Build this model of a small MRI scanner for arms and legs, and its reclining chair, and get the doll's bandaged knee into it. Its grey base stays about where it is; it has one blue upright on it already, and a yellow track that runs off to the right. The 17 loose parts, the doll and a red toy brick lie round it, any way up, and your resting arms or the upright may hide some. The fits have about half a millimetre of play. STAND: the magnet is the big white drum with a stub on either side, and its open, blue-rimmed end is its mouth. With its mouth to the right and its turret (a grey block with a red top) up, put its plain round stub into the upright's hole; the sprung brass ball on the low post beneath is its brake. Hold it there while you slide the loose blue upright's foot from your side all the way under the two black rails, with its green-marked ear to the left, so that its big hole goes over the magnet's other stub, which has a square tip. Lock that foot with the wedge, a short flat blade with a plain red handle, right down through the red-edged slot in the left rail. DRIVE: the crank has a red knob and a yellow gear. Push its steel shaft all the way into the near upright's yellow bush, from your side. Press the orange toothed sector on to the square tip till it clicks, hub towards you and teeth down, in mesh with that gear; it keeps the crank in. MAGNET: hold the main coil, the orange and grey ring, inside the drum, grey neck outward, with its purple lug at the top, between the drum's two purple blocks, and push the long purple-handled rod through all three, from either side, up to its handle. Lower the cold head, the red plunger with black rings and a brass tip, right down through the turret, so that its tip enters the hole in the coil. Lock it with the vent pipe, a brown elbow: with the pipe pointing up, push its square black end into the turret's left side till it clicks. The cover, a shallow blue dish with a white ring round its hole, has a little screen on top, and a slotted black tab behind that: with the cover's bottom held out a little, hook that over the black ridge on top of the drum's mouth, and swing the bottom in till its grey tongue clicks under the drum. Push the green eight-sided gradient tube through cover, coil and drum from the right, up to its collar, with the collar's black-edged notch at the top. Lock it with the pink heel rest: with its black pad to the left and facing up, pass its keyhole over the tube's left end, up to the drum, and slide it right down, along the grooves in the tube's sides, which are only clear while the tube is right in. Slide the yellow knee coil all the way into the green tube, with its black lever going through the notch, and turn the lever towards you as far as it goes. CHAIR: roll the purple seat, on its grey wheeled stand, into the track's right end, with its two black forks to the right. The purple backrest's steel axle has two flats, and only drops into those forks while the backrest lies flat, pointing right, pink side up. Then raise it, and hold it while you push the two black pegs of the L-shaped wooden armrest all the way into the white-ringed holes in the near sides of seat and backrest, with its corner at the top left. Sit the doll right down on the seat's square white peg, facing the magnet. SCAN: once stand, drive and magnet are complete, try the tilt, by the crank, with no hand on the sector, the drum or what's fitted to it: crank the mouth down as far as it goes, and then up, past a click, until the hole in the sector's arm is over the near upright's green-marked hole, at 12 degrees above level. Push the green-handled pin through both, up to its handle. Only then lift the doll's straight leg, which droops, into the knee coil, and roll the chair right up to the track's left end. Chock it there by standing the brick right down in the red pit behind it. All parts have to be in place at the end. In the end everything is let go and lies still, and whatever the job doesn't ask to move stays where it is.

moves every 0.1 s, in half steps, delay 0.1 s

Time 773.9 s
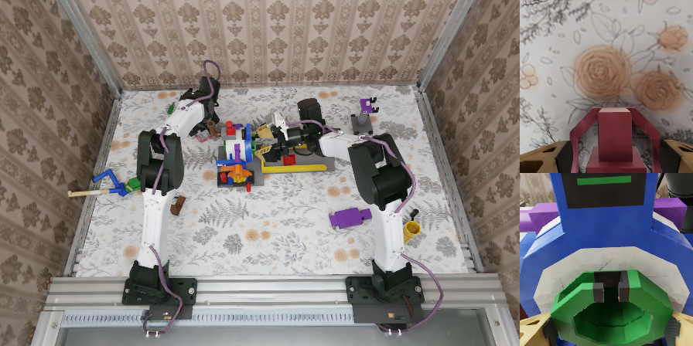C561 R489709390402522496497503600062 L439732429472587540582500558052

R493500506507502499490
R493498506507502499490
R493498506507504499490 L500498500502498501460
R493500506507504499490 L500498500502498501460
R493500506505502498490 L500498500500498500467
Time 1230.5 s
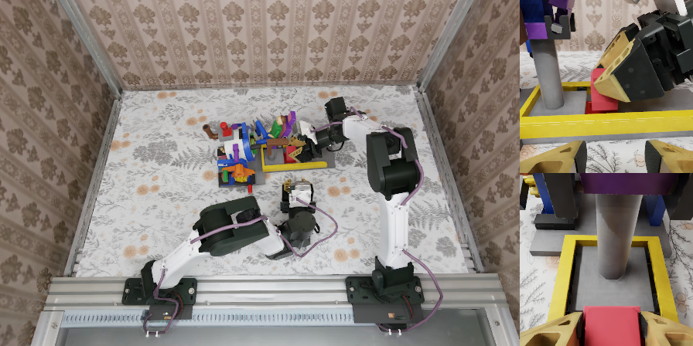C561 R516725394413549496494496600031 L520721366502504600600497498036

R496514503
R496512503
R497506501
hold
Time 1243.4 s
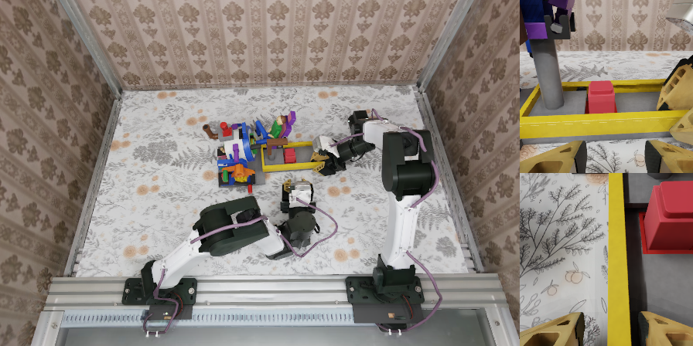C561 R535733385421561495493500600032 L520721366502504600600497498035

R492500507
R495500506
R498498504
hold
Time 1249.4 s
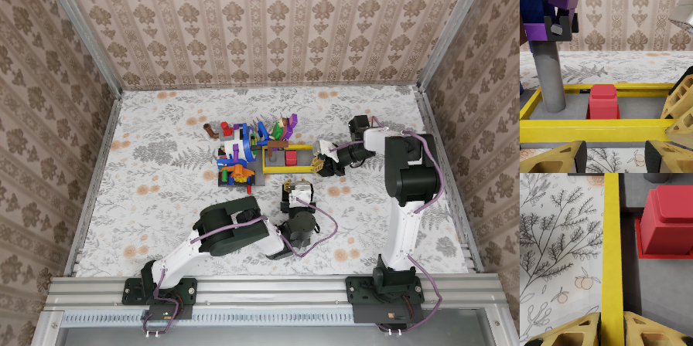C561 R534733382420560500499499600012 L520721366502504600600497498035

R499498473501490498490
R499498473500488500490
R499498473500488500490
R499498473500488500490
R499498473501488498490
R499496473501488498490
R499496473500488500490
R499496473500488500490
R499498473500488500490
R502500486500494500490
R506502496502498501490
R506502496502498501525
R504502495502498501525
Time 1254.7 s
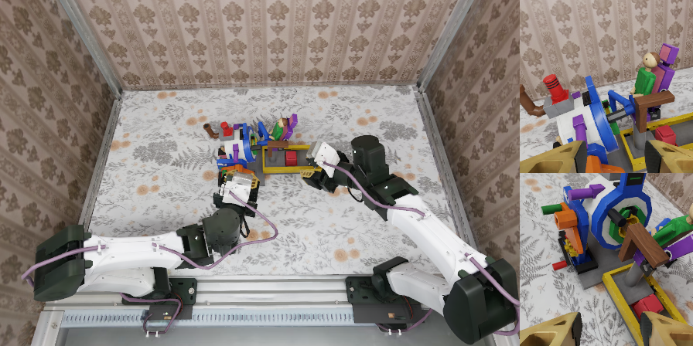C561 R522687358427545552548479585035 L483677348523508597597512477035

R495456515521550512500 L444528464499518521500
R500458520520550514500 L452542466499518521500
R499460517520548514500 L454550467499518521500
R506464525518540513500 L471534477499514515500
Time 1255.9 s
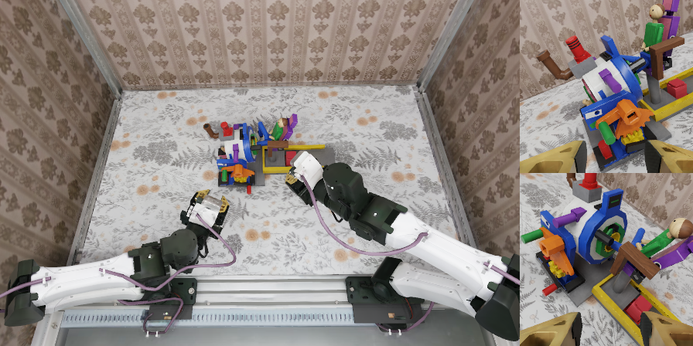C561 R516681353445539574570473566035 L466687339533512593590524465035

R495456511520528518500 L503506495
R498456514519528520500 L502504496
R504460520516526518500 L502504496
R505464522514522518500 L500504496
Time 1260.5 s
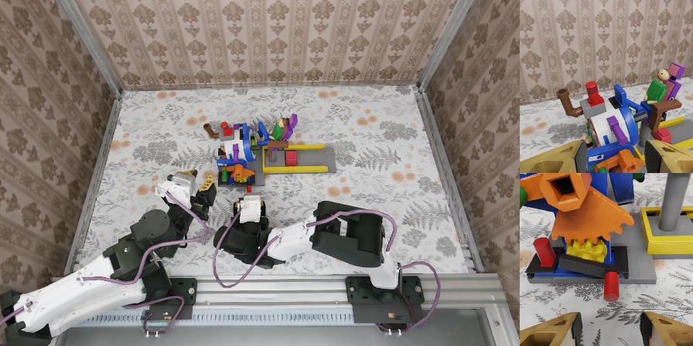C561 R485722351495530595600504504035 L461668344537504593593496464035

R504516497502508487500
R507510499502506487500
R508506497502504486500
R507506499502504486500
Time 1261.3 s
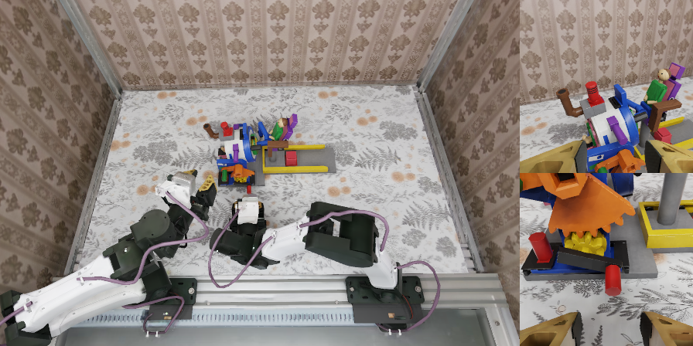C561 R484724350498530595600503501035 L461668344537504593593496464035

R504502500500500491500
R504502500
hold
hold
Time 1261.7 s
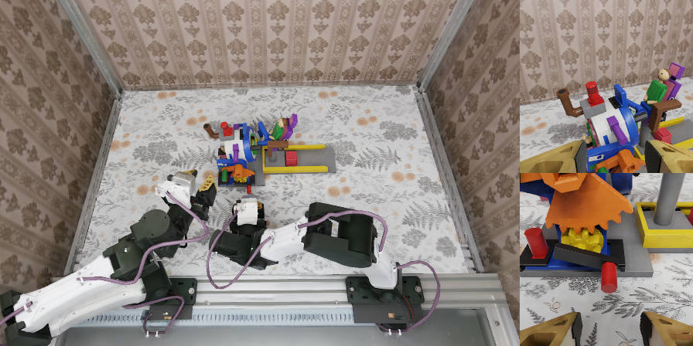C561 R485725350500530595600499500035 L461668344537504593593496464035

R504506515
R504510529500502500500
R503514539
R504518548
R500518547
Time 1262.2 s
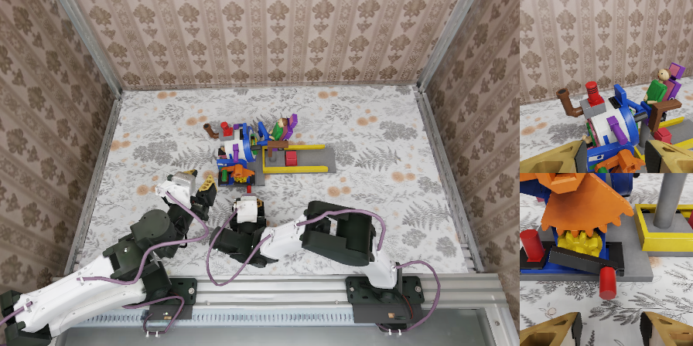C561 R485725353502529596600497499035 L461668344537504593593496464035

R494516541498496504500
R491516533497494505500
R491516524497492505500
R492514523497492507500
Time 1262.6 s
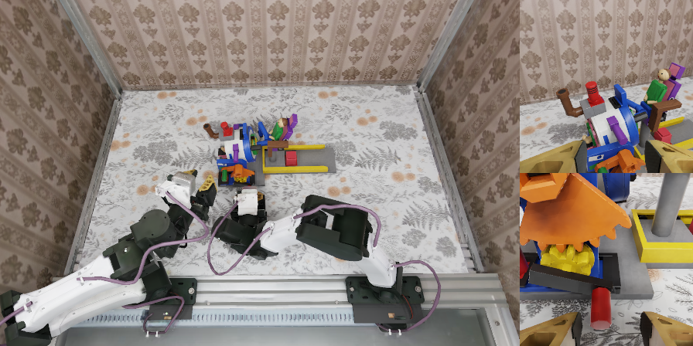C561 R486727359503528596600496497035 L461668344537504593593496464035

R492516521495494506500
R496518522496494505500
R498520523496494505500
R494516522496494505500
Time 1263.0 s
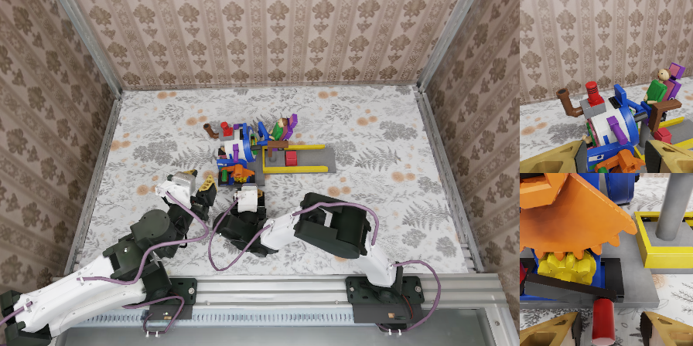C561 R486727361503527596600497498035 L461668344537504593593497464035

R495512515496494505500
R493512510496494505500
R492510507497494507500
R492510507497494507500
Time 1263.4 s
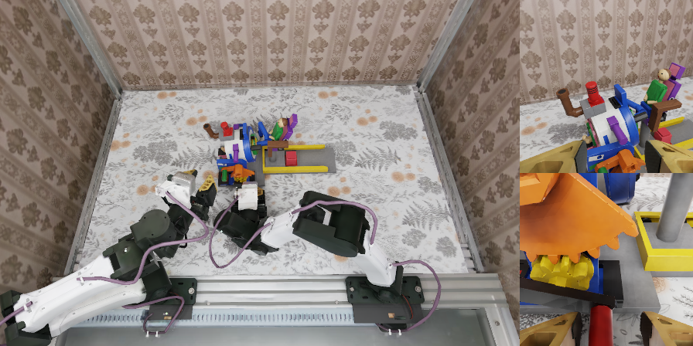C561 R486728363503527596600496498035 L461668344537504593593497464035

R492508507497494507500
R493510506495494506500
R496510505496494505500
R499508502
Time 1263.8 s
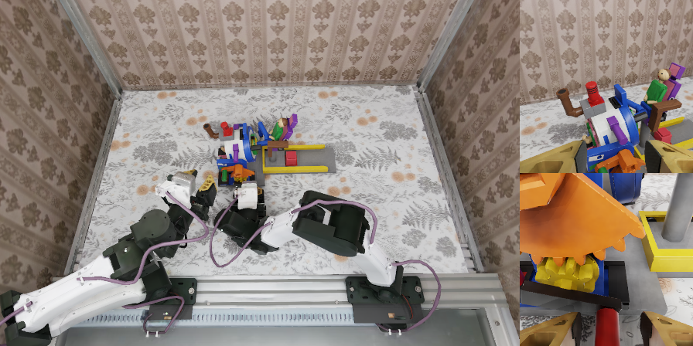C561 R485728364501528596600498499035 L461668344537504593593497464035

R500508500
R503504499
hold
hold
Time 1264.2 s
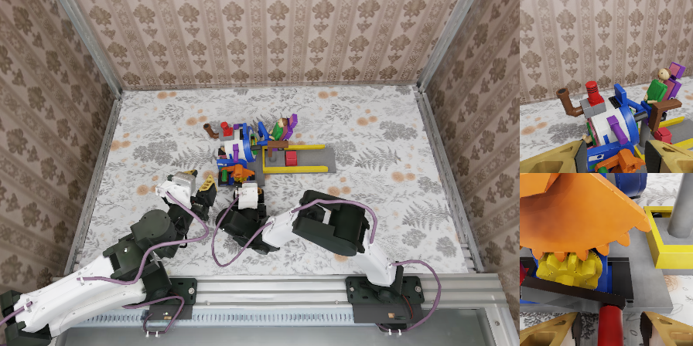C561 R485729364499530596600499501035 L461668344537504593593497464035

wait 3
R500496500
R500494500
R500494500
R500494500
R500494500500502500495
R500494500500502500495
R500494500500502500495
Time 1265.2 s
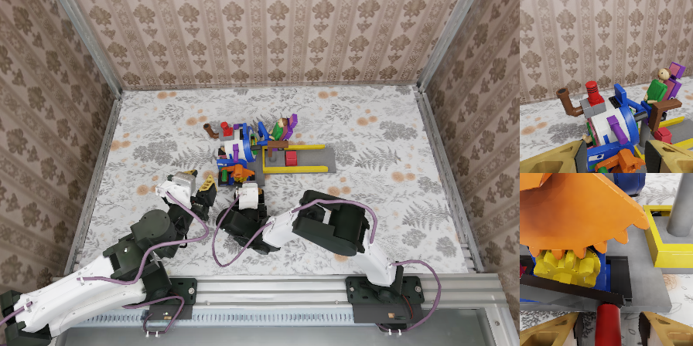C561 R485730364499530595600499501032 L461668344537504593593497464035

R499494502502502501495
R497492501502502501495
R497492501501502503495
R497492501501502503495
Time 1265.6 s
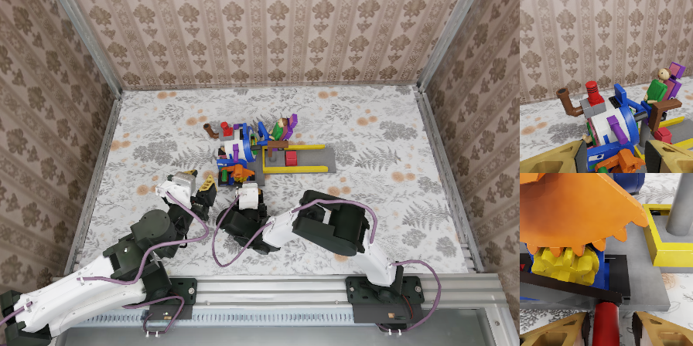C561 R485730364500530595600498501025 L461668344537504593593497464035

R496492503503502504495
R496490503503502504495
R497490501503500504495
R497492501501500503495
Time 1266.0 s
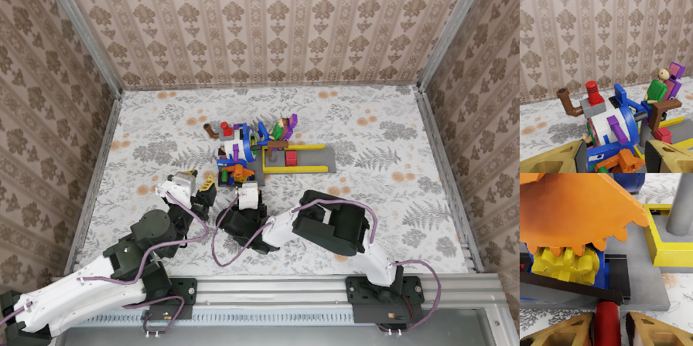C561 R485730364500530595600498501018 L461668344537504593593497464035

R499494502501500503495
R500494500502500501495
R500494500502500501495
R500496500502500501495
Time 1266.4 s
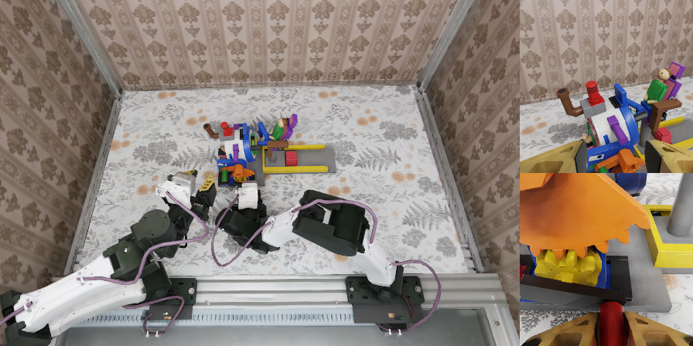C561 R485730364500530595600498501013 L461668344537504593593497464035

R500496500502500501495
R500496500502500501509
R500496500
R500496500
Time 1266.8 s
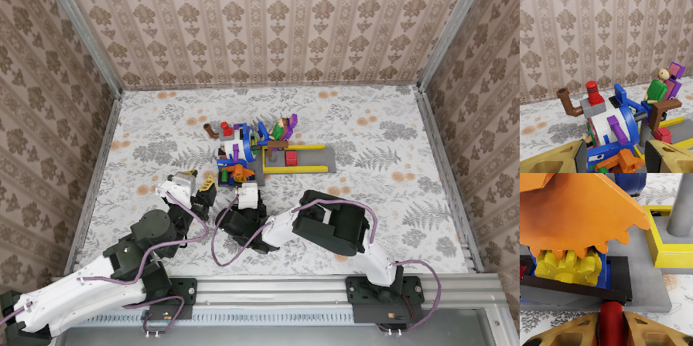C561 R485730364500530595600498501013 L461668344537504593593497464035

hold
hold
hold
hold
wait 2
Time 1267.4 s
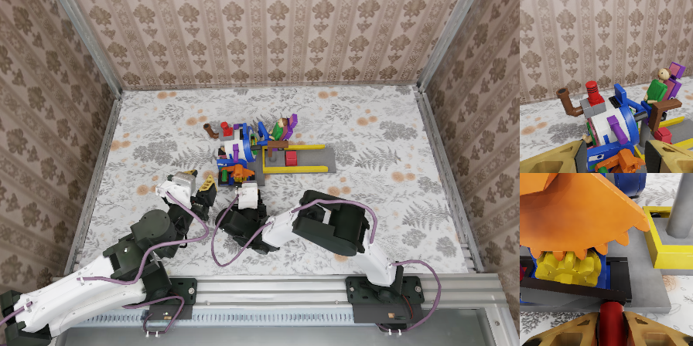C561 R485729364500530596600498501013 L461668344537504593593497464035

R498500499
R495502496
R495502496
R495504497
R496504498
R496506498
R497506501
R497506501
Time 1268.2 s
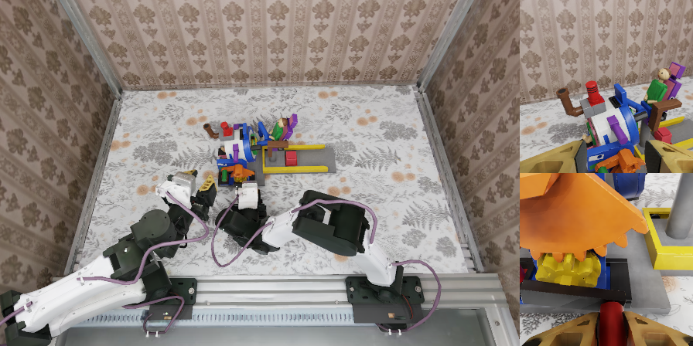C561 R485729364500529596600499501013 L461668344537504593593497464035

R496506498
R496506498
R498506499
R497506501
R497506501
R498506499
R497506501
R497506501
R497506501
R498506499
R498506499
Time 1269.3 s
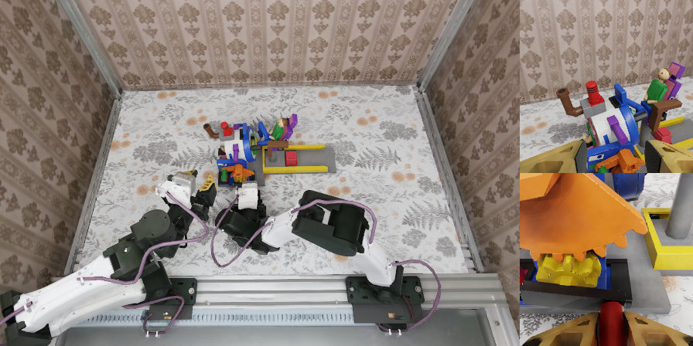C561 R485729364500529596600499500013 L461668344537504593593497464035

R498506499
R498506499
R498508499
R496508498
R496510500
R496510500
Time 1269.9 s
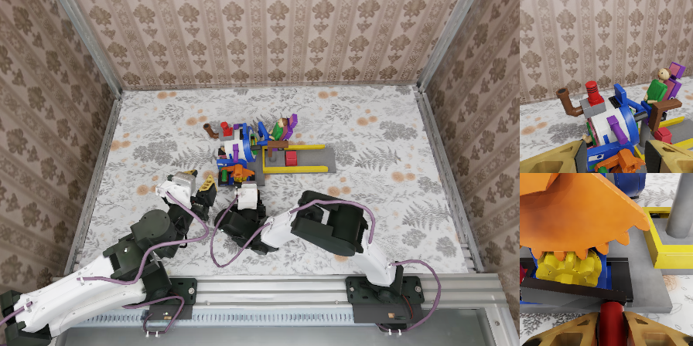C561 R484729364501529596600499500013 L461668344537504593593497464035

R496508500
R496504498
R496502498
R496502498
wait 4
R498504499
R496504500
R496506500
R496508500
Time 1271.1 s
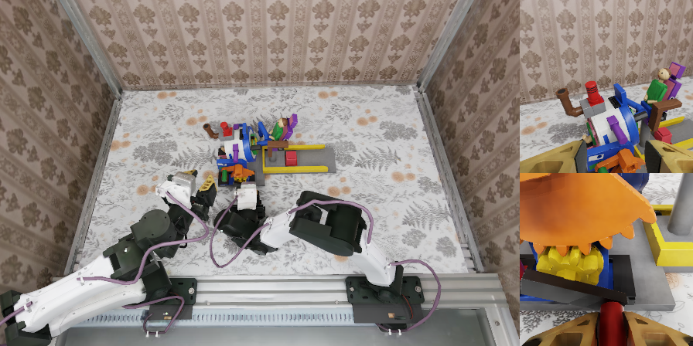C561 R484730364501529596600498500013 L461668344537504593593497464035

R496506500
R496504498
hold
hold
R498502499499498502529
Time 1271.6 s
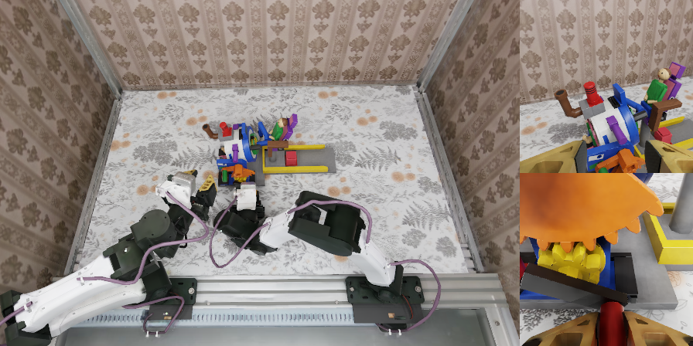C561 R484731364501529596600498500013 L461668344537504593593497464035

R498502499499498502529
R503502499500500500514
R504500500
R507500499
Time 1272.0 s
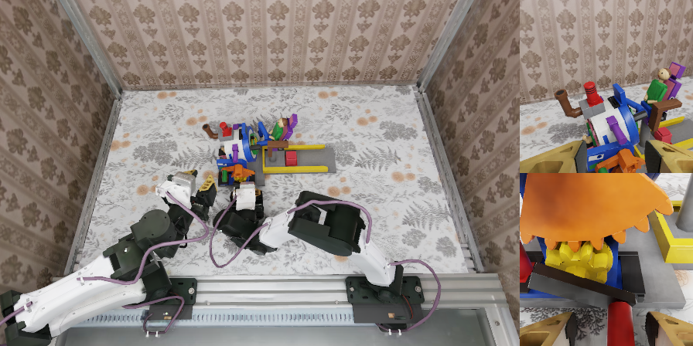C561 R483731364499530596600500501041 L461668344537504593593497464035

R506500501
R506496483
R506492468
R508488460
R512486466
R517480473503504495500
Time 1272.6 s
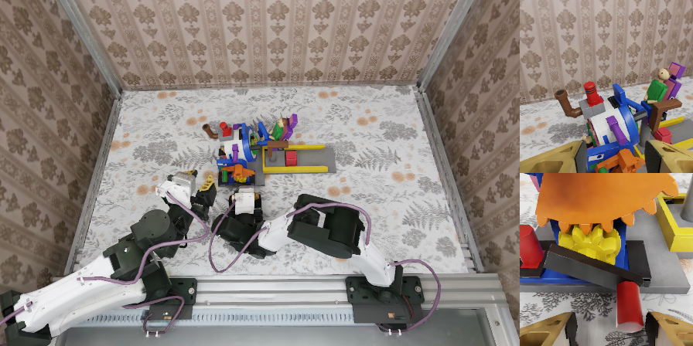C561 R481732359497531595600501503041 L461668344537504593593497464035

R521474479503506495500
R522470477504506495500
R518466475504506497500
R517462477505506498500
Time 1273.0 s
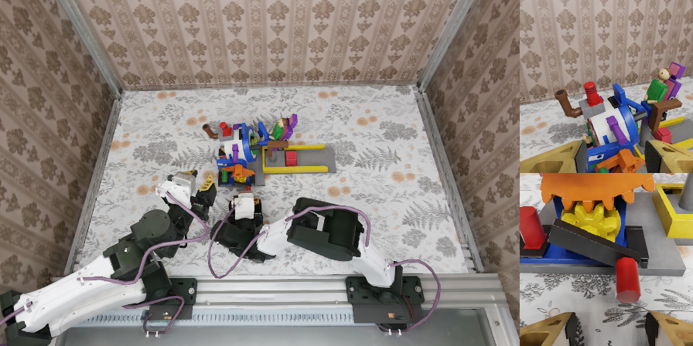C561 R482733356498532595600499503041 L461668344537504593593497464035

R517460479505506498500
R516458481507504499500
R515458487506504501500
R515458492506504501500
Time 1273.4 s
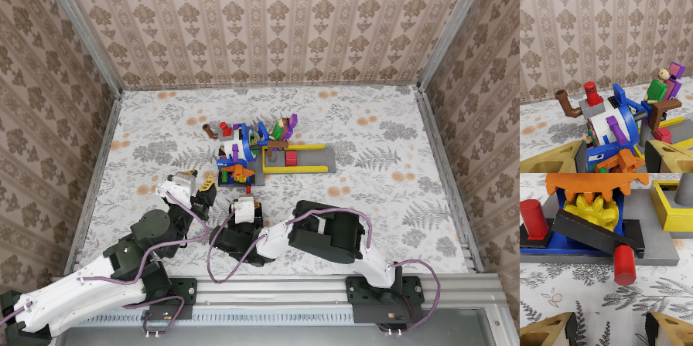C561 R482733354498532595600499503041 L461668344537504593593497464035

R518462495505506498500
R518466495506506496500
R518466495506504496500
R513464495507504499500
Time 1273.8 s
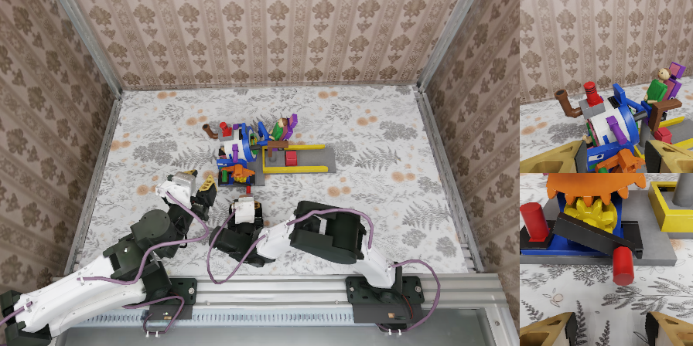C561 R482732353498532595600499502041 L461668344537504593593497464035

R512470497504504500500
R511484496
R510500498
R507508499
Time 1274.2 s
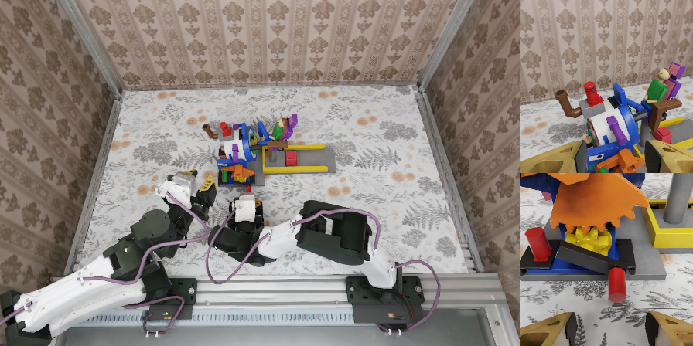C561 R483727353500530596600500500041 L461668344537504593593497464035

R503506499
R501506498
R500504500
hold
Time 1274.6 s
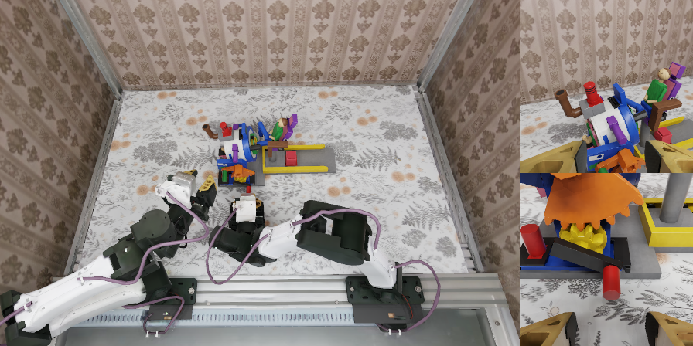C561 R484727353500530595600499500041 L461668344537504593593497464035

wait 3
R510486502501494498500
R522470506502490496500
R531442506503482495500 L507518494501502507500
R524414509505476498500 L512536488502502514500
R512418512504476502500 L513540486500502518500
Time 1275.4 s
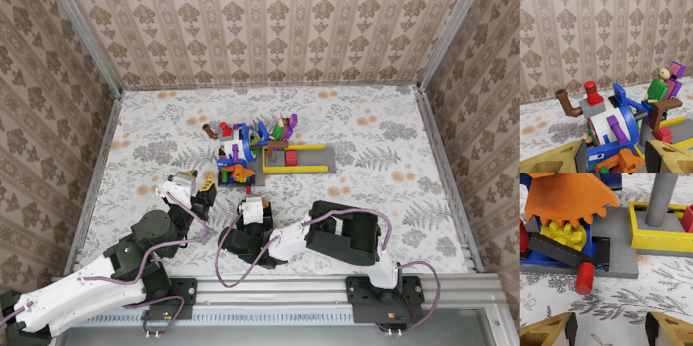C561 R490725352498529596600493505041 L461670344536505593593498464035

R513420515503474499500 L515546483502502523500
R515424511503472495500 L513550482505500527500
R523424508502470492500 L515564483505500531500
R521416508503468493500 L512560484506500529500
